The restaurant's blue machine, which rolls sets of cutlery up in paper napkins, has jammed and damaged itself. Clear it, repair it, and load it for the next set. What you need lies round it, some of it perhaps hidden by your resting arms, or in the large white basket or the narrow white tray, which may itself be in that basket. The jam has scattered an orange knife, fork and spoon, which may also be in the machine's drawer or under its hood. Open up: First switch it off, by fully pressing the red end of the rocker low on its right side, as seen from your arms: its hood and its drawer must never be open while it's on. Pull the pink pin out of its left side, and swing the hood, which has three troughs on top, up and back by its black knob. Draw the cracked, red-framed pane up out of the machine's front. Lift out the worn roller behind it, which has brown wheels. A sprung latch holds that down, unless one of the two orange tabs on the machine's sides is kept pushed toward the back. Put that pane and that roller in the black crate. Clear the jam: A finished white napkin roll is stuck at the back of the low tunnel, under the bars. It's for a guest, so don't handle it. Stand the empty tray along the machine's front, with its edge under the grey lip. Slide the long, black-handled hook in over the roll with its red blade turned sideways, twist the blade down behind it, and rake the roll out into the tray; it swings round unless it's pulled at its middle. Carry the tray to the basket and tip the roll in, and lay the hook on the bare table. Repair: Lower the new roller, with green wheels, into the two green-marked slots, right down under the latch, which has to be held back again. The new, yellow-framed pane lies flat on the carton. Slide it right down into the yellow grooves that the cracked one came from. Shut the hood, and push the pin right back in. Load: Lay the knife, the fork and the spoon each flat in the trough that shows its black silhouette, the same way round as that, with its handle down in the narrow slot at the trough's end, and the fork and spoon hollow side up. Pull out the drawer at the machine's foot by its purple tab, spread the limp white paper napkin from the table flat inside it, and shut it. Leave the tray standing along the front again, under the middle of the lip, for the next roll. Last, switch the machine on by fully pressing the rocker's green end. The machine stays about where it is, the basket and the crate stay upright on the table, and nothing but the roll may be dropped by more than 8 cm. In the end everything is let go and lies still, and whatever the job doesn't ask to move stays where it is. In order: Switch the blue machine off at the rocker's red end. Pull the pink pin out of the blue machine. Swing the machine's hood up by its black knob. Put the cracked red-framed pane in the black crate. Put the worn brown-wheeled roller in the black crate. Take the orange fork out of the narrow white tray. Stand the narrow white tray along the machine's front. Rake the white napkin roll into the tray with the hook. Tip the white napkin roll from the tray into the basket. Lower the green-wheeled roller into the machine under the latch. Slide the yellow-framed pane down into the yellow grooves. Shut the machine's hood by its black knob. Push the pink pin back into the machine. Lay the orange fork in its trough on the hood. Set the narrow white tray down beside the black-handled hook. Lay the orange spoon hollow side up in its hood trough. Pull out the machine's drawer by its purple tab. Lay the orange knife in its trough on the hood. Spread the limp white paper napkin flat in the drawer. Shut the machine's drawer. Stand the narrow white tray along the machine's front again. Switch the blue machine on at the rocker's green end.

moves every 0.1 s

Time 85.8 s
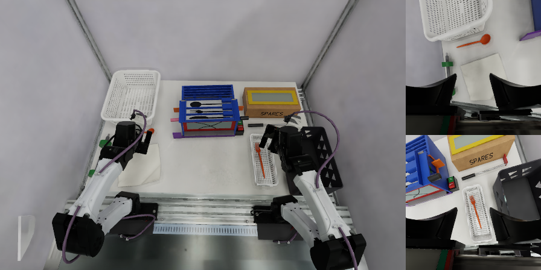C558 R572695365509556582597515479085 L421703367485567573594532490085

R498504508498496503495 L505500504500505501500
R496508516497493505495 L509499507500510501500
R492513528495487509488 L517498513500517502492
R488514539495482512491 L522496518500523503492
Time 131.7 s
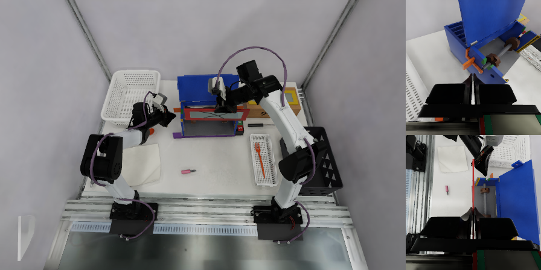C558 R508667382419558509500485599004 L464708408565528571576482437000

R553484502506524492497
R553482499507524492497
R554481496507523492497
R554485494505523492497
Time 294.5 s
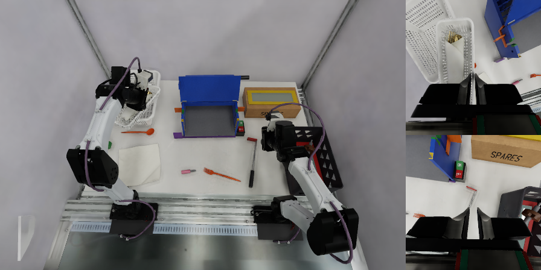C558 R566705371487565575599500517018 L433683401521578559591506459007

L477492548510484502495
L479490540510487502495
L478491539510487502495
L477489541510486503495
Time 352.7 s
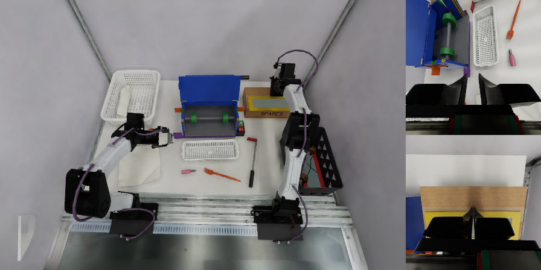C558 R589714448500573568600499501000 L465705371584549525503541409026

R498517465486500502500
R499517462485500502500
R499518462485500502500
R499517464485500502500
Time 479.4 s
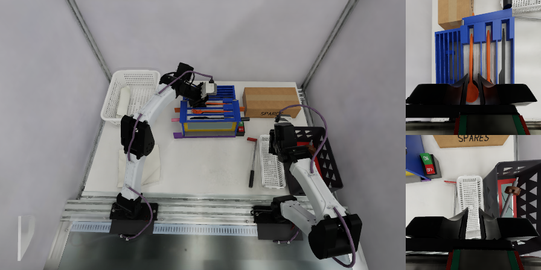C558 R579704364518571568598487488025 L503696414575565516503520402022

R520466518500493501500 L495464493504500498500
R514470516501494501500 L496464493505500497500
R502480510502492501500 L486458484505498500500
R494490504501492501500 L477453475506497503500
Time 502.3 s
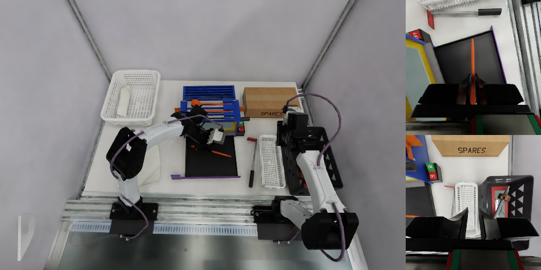C558 R584696368513571569599488494025 L509714364568571484477500403008

L493431540500486504494
L490438541497484502494
L489446540495483497494
L491446541494483493494
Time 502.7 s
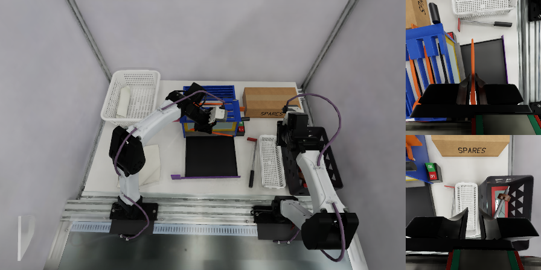C558 R584696368513571569599488494025 L509697376569572494488503401008

L493447546495485490494
L496446552496487489494
L498468542496492490494
L499489525495496492494
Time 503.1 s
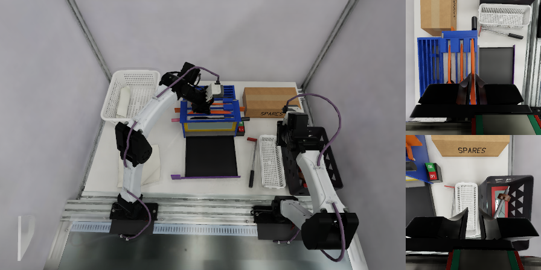C558 R584696368513571569599488494025 L506685394573568506505503400008

L499504509494499494494
L503500505496500493494
L504500504498501493494
L504500506499501493494
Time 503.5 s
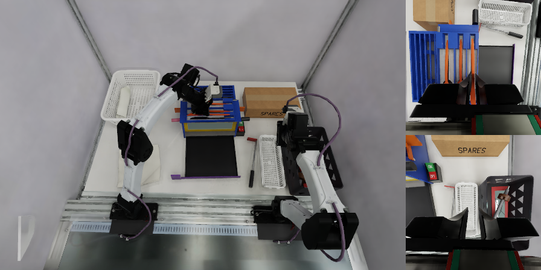C558 R584696368513571569599488494025 L505689394572569503506498400008

L505499507500501492494
L505497508502500492494
L505497508502500492494
L505494508503500492494
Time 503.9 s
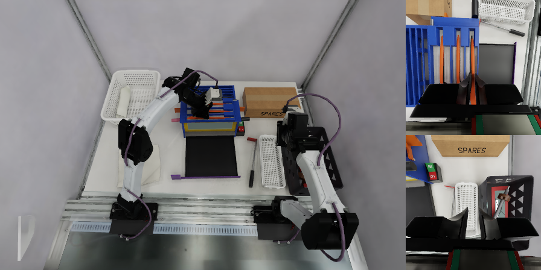C558 R584696368513571569599488494025 L505694394572570501506496400008

L505487508503500491494
L504484507503500492494
L502483506503500493494
L501482506503500494494
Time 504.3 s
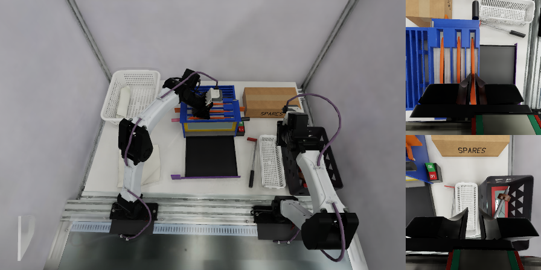C558 R584696368513571569599488494025 L506695395573568501505496400008

L501482506503500494494
L501482506503500494494
L501483505503500494494
L502483504503500494494
L503484503503500495494
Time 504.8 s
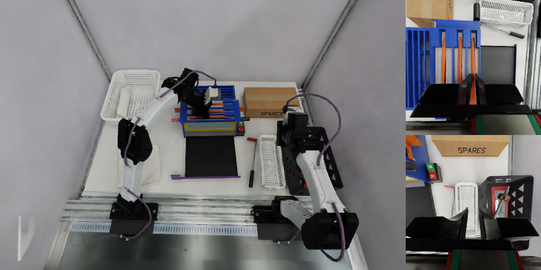C558 R584696368513571569599488494025 L506694396575566501505496400008

L503486503503500496494
L502488502503500497494
L501492501
L500496499
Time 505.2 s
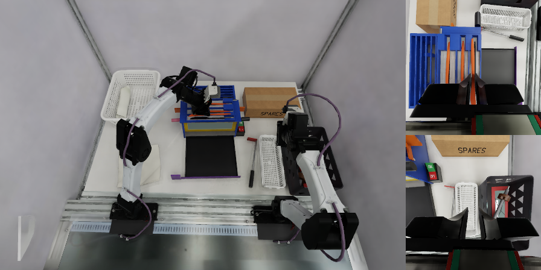C558 R584696368513571569599488494025 L507691397577564503505498400008

hold
hold
L500502499
L500502499
L500502499
hold
L500502499
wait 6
L504503497499501501494
L509504495499502501494
L508504496
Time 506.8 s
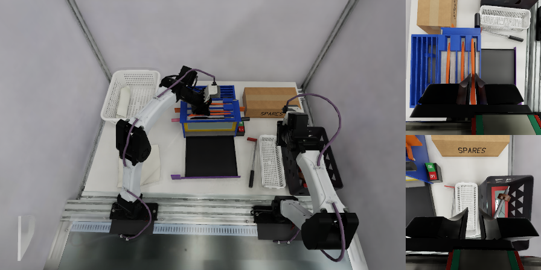C558 R584696368513571569599488494025 L507690396577563503505499400008

L507505497
L505510497
L504513498
L504515499
L503518499
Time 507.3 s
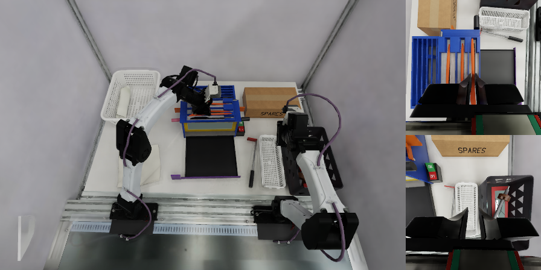C558 R584696368513571569599488494025 L507690396577563503505499400008

L504521499
L504522498
L504520499
L504518500
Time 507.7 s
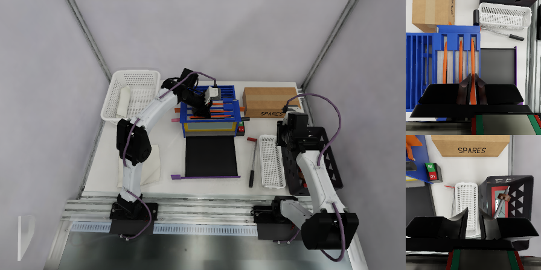C558 R584696368513571569599488494025 L507694396577564502505498400008

L504514500
L504511500
L504510500
L504509500
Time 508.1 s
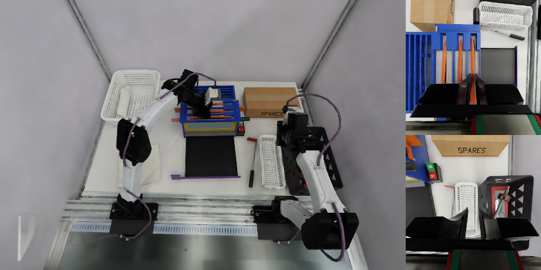C558 R584696368513571569599488494025 L507695396577564502504497400008

L504509500
L504509500
L503508500
L502505500
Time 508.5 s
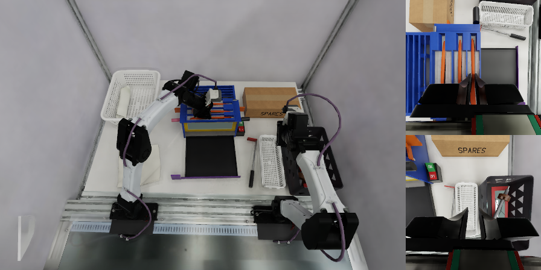C558 R584696368513571569599488494025 L508696396577564502504498400008

L501503500
L500502500
L499503499
L499503499
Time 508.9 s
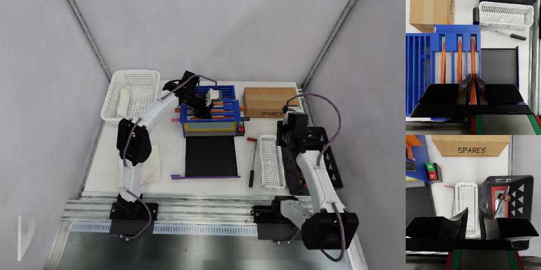C558 R584696368513571569599488494025 L509696396577563502504498400008

L499503499
L499502499
L499502499
L499502499
L499502499
L499502499
L499502499
L499502500
L499502500
L499502499
L499502499
hold
L499502499
L499501499500500501514
L499502499500500501509
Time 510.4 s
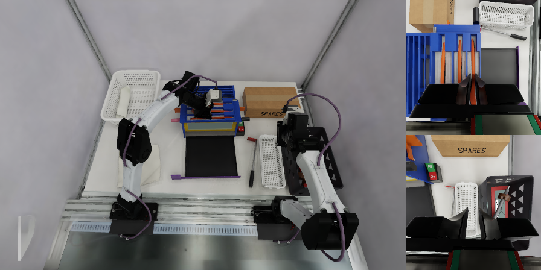C558 R584696368513571569599488494025 L509697396577564502504498400012

L499501500500500501507
L498501501
L498501501
L498501501
L498501501
hold
L498496501
L499491500
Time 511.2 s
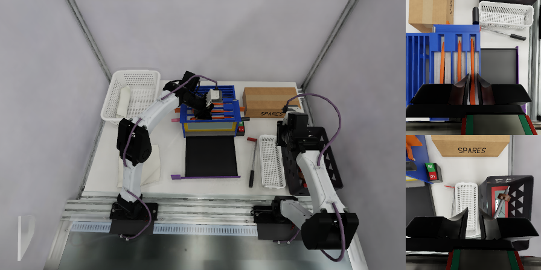C558 R584696368513571569599488494025 L509697395577564502504498400016

L498486500
L499480500
L495470493500499498500
L490463486501497497500
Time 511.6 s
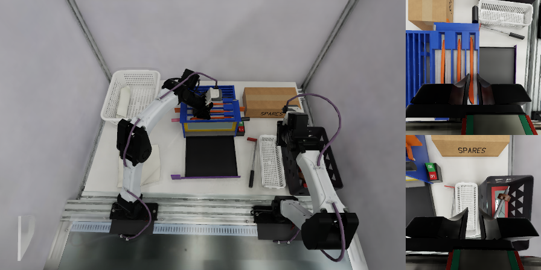C558 R584696368513571569599488494025 L507694395575566502505497400016

L488466485500489497500
L487465482500481497500
L490469484499476496505
L497473495502473495505
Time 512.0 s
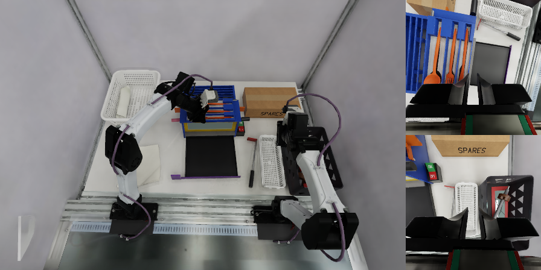C558 R584696368513571569599488494025 L501690387571570511521494402018

L501478503503471495506
L500481507503469495500
L498481507504469495500
L496479507505468494500
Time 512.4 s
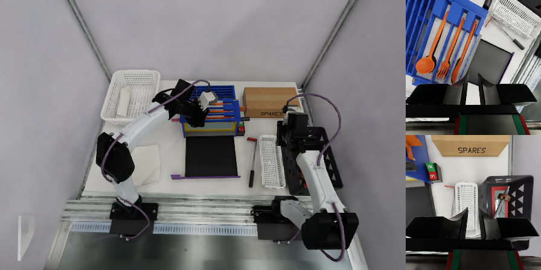C558 R584696368513571569599488494025 L498691384562573527546493412022

L493479505506468494500
L491480505506468493500
L487485504506468494506
L484488503506468494506
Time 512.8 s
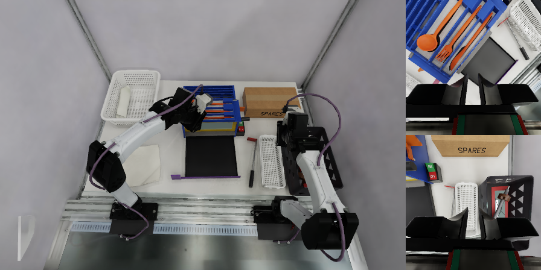C558 R584696368513571569599488494025 L494692381552575542567495425023

L479493500506468494506
L475496498506468494500
L472498498507471494500
L471499499507473493500
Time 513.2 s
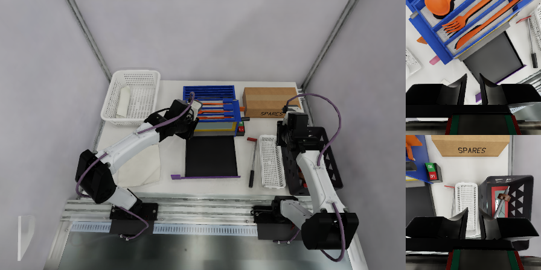C558 R584696368513571569599488494025 L483698375533577554586499449029

L473501500507476493500
L473502499507477493500
L473504499507478494500
L472505499507478494500
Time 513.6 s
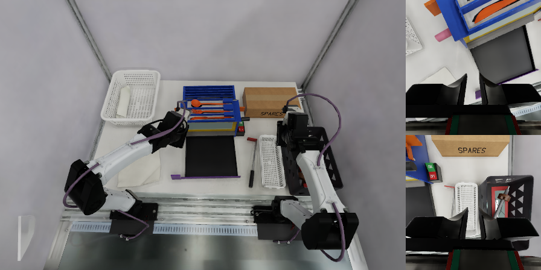C558 R584696368513571569599488494025 L472705369521578559594501466029

L481498504507483494500
L480499505507483494506
L477502505507482494506
L470509500506480495500
